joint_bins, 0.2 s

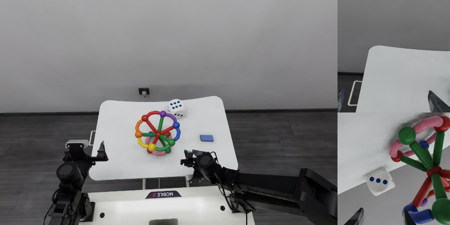R joints 55 60 5 19 23 -135, 212 -128 119, 74 38 -55, -13 89 43, 36. L joints -6 2 2 -13 -2 -4, 238 280 193, 96 -8 -26, -6 -100 6, 83. Camera -101 -23 925, 54 -2 -84, -5 -100 -1

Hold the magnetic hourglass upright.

140 161 139 141 130 75 109 128 128 128 128 128 128 255
